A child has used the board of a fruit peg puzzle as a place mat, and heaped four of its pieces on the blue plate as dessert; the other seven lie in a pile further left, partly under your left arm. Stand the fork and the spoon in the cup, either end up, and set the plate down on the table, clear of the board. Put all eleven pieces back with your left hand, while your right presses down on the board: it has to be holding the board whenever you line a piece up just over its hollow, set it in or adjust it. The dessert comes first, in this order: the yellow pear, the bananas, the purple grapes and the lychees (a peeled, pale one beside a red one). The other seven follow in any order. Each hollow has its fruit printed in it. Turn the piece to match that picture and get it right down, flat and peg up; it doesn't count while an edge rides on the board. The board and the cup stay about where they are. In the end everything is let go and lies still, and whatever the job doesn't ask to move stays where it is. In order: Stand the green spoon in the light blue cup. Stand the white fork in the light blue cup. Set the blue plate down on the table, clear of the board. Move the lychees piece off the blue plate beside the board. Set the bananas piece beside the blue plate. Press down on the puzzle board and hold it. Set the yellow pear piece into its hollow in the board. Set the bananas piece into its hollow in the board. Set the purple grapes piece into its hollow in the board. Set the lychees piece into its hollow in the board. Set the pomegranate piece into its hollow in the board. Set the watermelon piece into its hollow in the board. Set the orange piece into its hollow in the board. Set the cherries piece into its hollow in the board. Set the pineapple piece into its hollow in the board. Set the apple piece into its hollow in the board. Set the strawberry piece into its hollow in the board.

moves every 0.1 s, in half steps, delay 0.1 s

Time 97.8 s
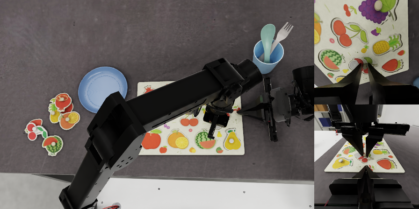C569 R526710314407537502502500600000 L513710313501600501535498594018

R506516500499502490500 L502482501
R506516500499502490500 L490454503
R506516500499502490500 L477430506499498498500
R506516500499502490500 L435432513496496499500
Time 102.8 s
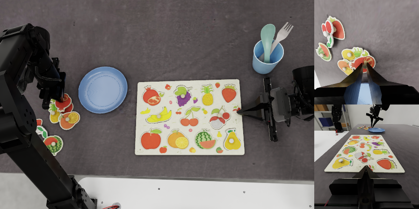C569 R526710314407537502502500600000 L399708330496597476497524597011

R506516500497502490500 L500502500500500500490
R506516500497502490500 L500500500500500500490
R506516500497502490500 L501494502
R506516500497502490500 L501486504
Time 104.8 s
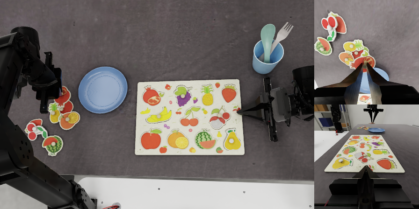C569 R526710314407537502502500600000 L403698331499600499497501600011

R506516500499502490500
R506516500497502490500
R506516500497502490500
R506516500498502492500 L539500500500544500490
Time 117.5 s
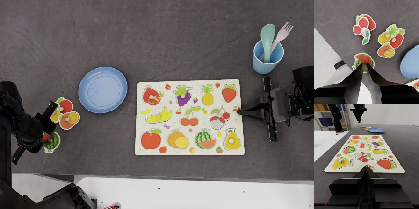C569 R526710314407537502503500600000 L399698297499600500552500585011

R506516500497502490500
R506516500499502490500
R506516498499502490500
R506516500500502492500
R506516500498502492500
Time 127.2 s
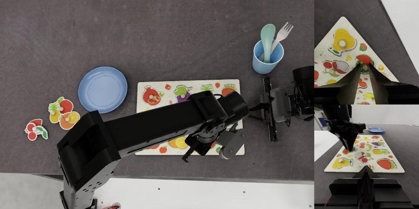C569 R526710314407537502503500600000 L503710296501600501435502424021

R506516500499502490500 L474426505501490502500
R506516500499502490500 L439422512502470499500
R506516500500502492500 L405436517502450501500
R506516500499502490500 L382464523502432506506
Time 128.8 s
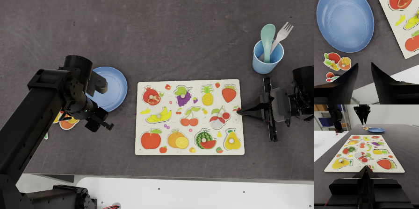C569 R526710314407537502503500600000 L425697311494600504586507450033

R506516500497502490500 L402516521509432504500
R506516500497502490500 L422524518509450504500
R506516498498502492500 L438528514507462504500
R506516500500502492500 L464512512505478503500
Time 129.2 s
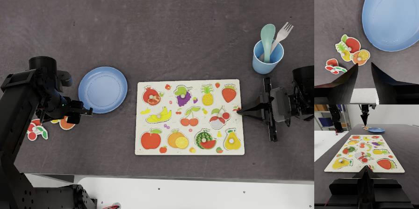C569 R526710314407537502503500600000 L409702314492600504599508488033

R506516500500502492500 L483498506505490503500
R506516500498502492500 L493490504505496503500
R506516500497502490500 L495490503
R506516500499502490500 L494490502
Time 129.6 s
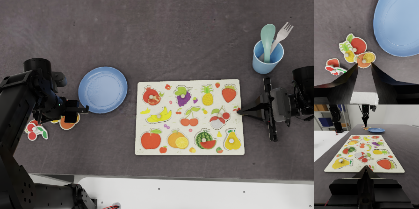C569 R526710314407537502503500600000 L406704315492600504599508494033

R506516498499502490500 L494490502
R506516500499502490500 L496492501
R506516500497502490500 L496494501
R506516500497502490500 L496496501
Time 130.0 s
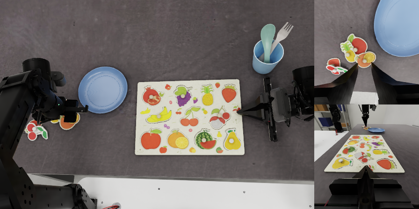C569 R526710314407537502503500600000 L406704315492600505599509495033

R506516500500502492500
R506516498500502492500
R506516500500502492500
R506516500497502490500
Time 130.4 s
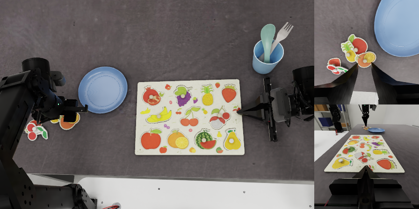C569 R526710314407537502503500600000 L405703315491599506599509495033

R506516500497502490500
R506516500497502490500 L501512502499502502489
R506516500499502490500 L501524502499502502489
R506516498500502492500 L501530502499502502492
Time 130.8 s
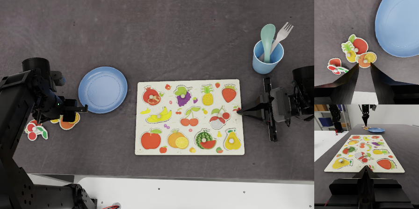C569 R526710314407537502503500600000 L405704315491599505599510495027

R506516500500502492500 L501526502
R506516500497502490500 L499520504
R506516498497502490500 L501516502
R506516498497502490500 L500510500
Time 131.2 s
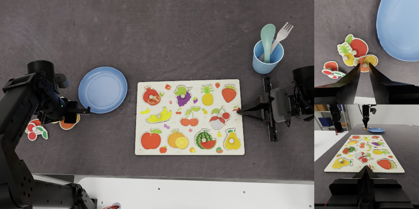C569 R526710314407537502503500600000 L405709315490599505599510495022

R506516500497502490500 L500506500
R506516500497502490500
R506516498497502490500
R506516498500502492500
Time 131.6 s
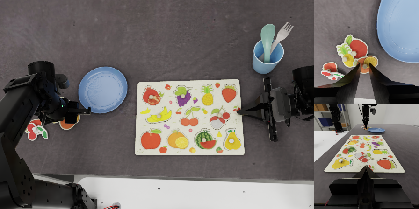C569 R526710314407537502503500600000 L405709315490599505599510495022

R506516500500502492500 L502502499500500500478
R506516500498502492500 L502502499500500500478
R506516500497502490500 L502502499500502500490
R506516498497502490500 L502502499500502500490
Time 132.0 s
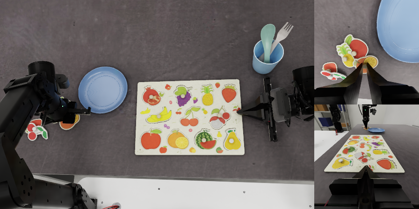C569 R526710314407537502503500600000 L405709315490599505599510495011

R506516500497502490500 L502500499500500500490
R506516500499502490500 L502492499
R506516500499502490500 L502484499
R506516500499502490500 L505468497499500496490
R506516500499502490500 L510456497498500494490
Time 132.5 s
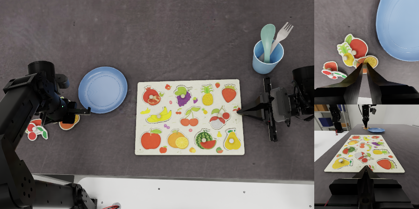C569 R526710314407537502503500600000 L405708315490599505599511494011

R506516500499502490500 L517450495493500487490
R506516498500502492500 L525446493488500478490
R506516500499502490500 L521466492492500484490
R506516500497502490500 L510486491496500491490
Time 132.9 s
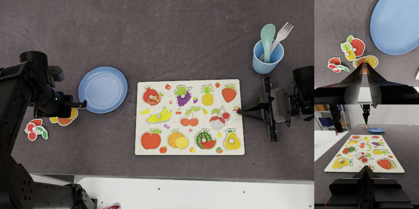C569 R526710314407537502503500600000 L408699315497600502600504494011

R506516500497502490500 L504496493
R506516500497502490500 L501496498
R506516500498502492500 L502498499
R506516498500502492500
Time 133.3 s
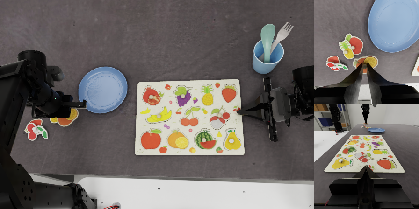C569 R526710314407537502503500600000 L408698314499600500600501494011

R506516498500502492500
R506516500499502490500
R506516500497502490500
R506516500497502490500
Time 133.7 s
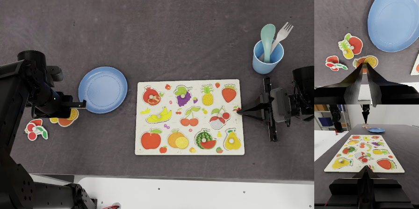C569 R526710314407537502503500600000 L408698314499600500600501494011

R506516500497502490500
R506516498497502490500
R506516498498502492500
R506516500500502492500 L549500489500520500490
R506516500500502492500 L599500476500540500490
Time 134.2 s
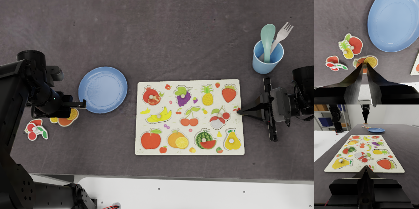C569 R526710314407537502503500600000 L410698314499600500600501492011

R506516500497502490500 L626502469498550501490
R506516500497502490500 L624504468498550501490
R506516500497502490500 L622506468498548501490
R506516500500502492500 L622504468499548502490
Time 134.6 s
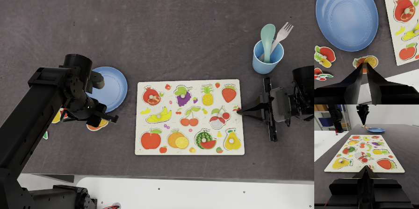C569 R526710314407537502503500600000 L433698309500600501591500459011

R506516498500502492500 L622504470501544502490
R506516500500502492500 L621502473501542502490
R506516500497502490500 L620502475502540499490
R506516500497502490500 L620502475502540499490
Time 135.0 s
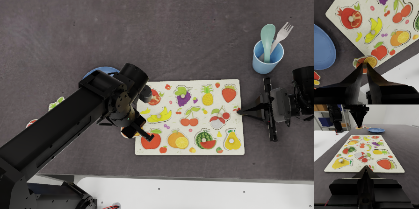C569 R526710314407537502503500600000 L455698304499600500575500434011

R506516498497502490500 L611510475502536499490
R506516498499502490500 L602518478500530500490
R506516500499502490500 L580528483500522500490
R506516500497502490500 L565536487502516499490
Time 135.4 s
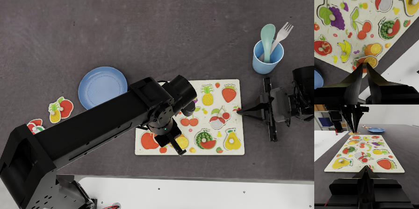C569 R526710314407537502503500600000 L478701298499600499554500416011

R506516500498502492500 L535534493502508499490
R506516500498502492500 L515528500
R506516500500502492500 L503516503
R506516498499502490500 L500510500
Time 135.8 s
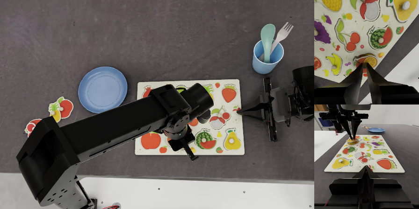C569 R526710314407537502503500600000 L485706297500600500549500413011

R506516500499502490500 L498504501
R506516500497502490500 L498504501
R506516498497502490500
R506516498498502492500 L498504501
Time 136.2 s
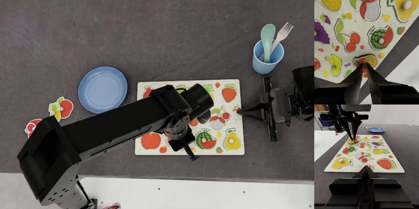C569 R526710314407537502503500600000 L485706297500600500549500413011

R506516500498502492500
R506516500498502492500
R506516500499502490500
R506516500499502490500
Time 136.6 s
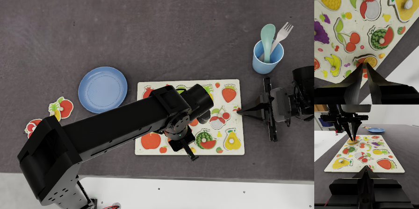C569 R526710314407537502503500600000 L485707297500600500549500413011

R506516500499502490500
R506516498499502490500
R506516500499502490500
R506516500497502490500
R506516500497502490500
R506516500498502492500 L501502502
R506516500500502492500 L501504504
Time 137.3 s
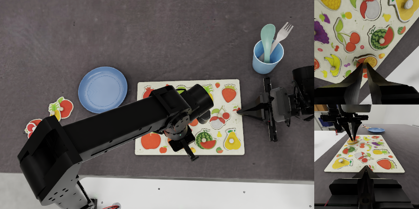C569 R526710314407537502503500600000 L485707297500600500549500413011

R506516500500502492500 L499504504
R506516500499502490500 L499504502
R506516500499502490500 L501506502
R506516500497502490500 L500508500
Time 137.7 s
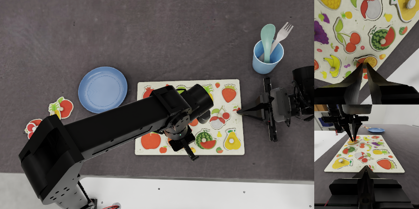C569 R526710314407537502503500600000 L485708298500600500550500413011

R506516500497502490500 L500508500
R506516498499502490500 L500508500
R506516498500502492500 L501504502
R506516500500502492500
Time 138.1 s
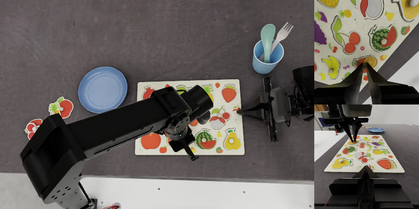C569 R526710314407537502503500600000 L485709297500600500550500413011

R506516500497502490500
R506516500497502490500
R506516500497502490500
R506516500498502492500
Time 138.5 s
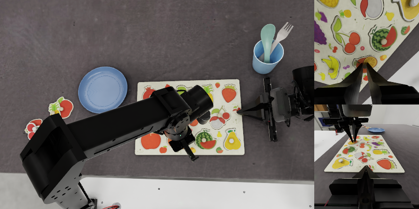C569 R526710314407537502503500600000 L485709297500600500550500413011

R506516498498502492500
R506516498500502492500
R506516500500502492500
R506516500497502490500
R506516500497502490500
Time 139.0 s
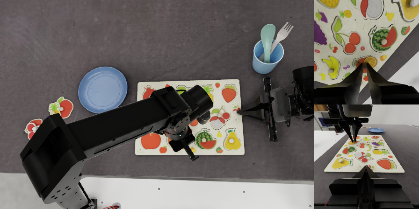C569 R526710314407537502503500600000 L485709298500600500550500413011

R506516500497502490500
R506516500499502490500
R506516500499502490500 L500500500500500500514
R506516500499502490500 L500500500500500500505
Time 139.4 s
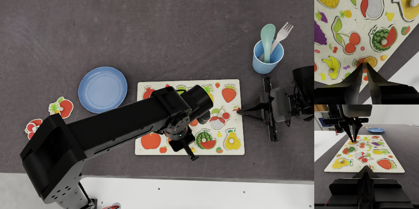C569 R526710314407537502503500600000 L485709298500600500550500413012

R506516500499502490500
R506516498499502490500 L499496498
R506516500499502490500 L499496498
R506516500498502492500 L499496498
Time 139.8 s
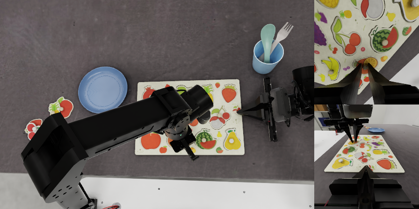C569 R526710314407537502503500600000 L485710298500600500550500413016

R506516500498502492500
R506516500498502492500 L499498498500500500504
R506516500499502490500 L500498500
R506516498499502490500 L502490499500500500506
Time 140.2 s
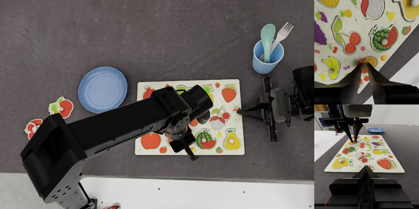C569 R526710314407537502503500600000 L485709298500600500550500413018

R506516500499502490500 L500482500
R506516500497502490500 L488456501
R506516500497502490500 L475436500502498501500
R506516498497502490500 L433438505504494501500
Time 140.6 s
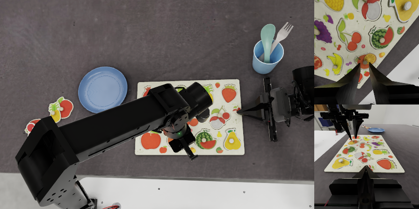C569 R526710314407537502503500600000 L484704298500600500550500413022

R506516500500502492500 L397454508507490502500
R506516500500502492500 L374480510509488504506
R506516500500502492500 L374496510511490501506
R506516500497502490500 L375502512513490501507
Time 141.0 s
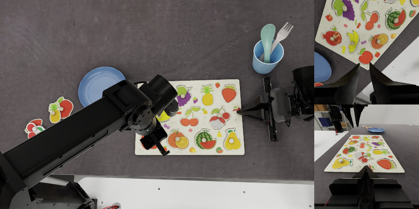C569 R526710314407537502503500600000 L468696299500600505555504417024

R506516500497502490500 L378500515514490498500
R506516498497502490500 L377500513514488498505
R506516498500502492500 L377500513514488498500
R506516500500502492500 L377500513514484496500
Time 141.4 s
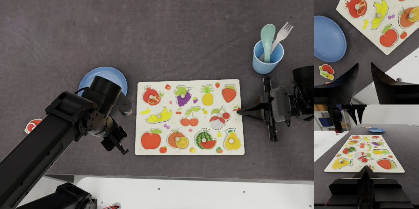C569 R526710314407537502503500600000 L439695301499599514565512425033

R506516500497502490500 L379500513513482495500
R506516500497502490500 L384500514513480493500
R506516500497502490500 L384500514514480492500
R506516498500502492500 L386500515514480492500
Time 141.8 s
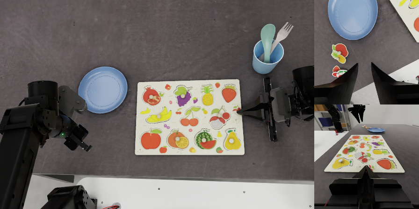C569 R526710314407537502503500600000 L414695303497598521578516439033

R506516498500502492500 L386502515514480490500
R506516500497502490500 L395508517514484492500
R506516500497502490500 L403516517515488494500
R506516498497502490500 L426524517511492495500
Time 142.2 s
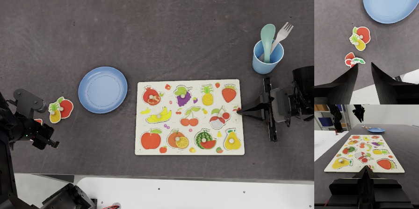C569 R526710314407537502503500600000 L392697304497596526587515454033

R506516500498502492500 L441528518510496497500
R506516500498502492500 L469516514508500498500
R506516498500502492500 L488502511508502500500
R506516500499502490500 L500496508506502498500
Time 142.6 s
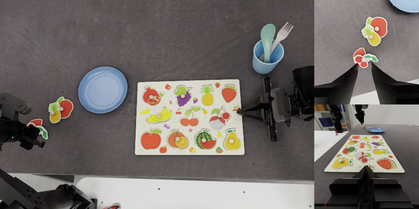C569 R526710314407537502503500600000 L382702305498596528589515457033

R506516500497502490500 L502496506
R506516498497502490500 L502498506
R506516498497502490500 L502498506
R506516500497502490500
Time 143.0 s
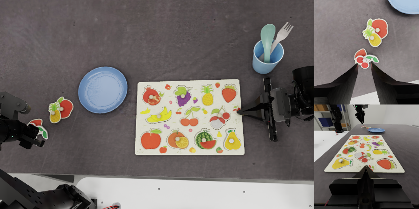C569 R526710314407537502503500600000 L382702306498595530589516457033

R506516500499502490500
R506516498499502490500
R506516500499502490500
R506516500497502490500
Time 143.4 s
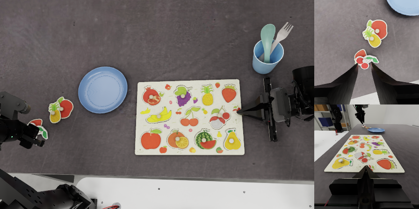C569 R526710314407537502503500600000 L382702306499595530589515457033

R506516500498502492500
R506516500498502492500
R506516498500502492500 L499512504502500499489
R506516500499502490500 L498524509502498499489
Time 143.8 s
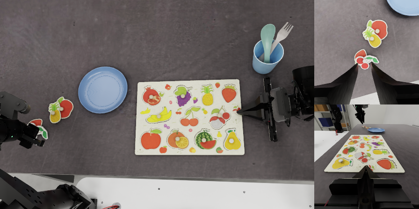C569 R526710314407537502503500600000 L382702307499595531589515457031

R506516500499502490500 L500528506501498498492
R506516498497502490500 L502524506
R506516498497502490500 L503518505
R506516500497502490500 L503514505
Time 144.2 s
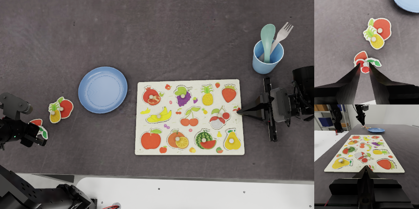C569 R526710314407537502503500600000 L381706308499595532589515457022

R506516500497502490500 L503508503
R506516498497502490500 L504506499
R506516498500502492500 L504504499
R506516500500502492500 L504504499
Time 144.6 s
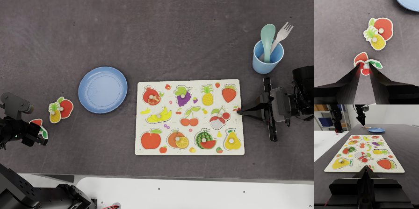C569 R526710314407537502503500600000 L381707309499595532589516457022

R506516500497502490500 L504502499
R506516500497502490500 L504502499500500500478
R506516498497502490500 L503502497498500501478
R506516500500502492500 L502502499498500501490
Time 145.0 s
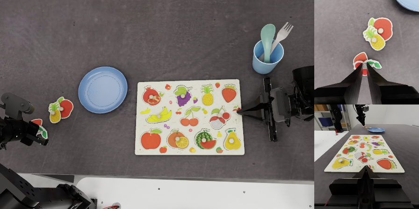C569 R526710314407537502503500600000 L381707309499595532589515457011

R506516500500502492500 L499502498498500501490
R506516500498502492500 L499502498498500501490
R506516500497502490500 L498492494
R506516498497502490500 L500484492
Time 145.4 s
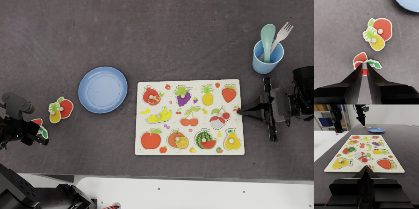C569 R526710314407537502503500600000 L382707309499595532589515457010

R506516498499502490500 L504470491488500501490
R506516500499502490500 L505458495478500502490
R506516500497502490500 L515458496456500499490
R506516500497502490500 L524464496442498499490
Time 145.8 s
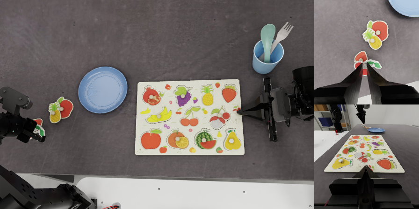C569 R526710314407537502503500600000 L383701309499597522589511455010

R506516498497502490500 L518480491458498499490
R506516498500502492500 L509494485479496499490
R506516500500502492500 L499498490494496500490
R506516500498502492500 L498498499
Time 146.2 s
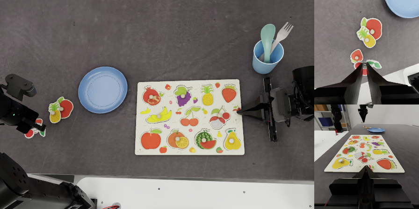C569 R526710314407537502503500600000 L385698308500600501589500454010

R506516500497502490500 L498496499
R506516500497502490500
R506516498499502490500
R506516498499502490500
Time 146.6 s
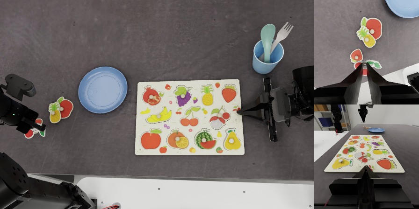C569 R526710314407537502503500600000 L385698308500600500589500455010

R506516500499502490500
R506516500498502492500
R506516500498502492500
R506516500497502490500
R506516498497502490500
R506516498497502490500
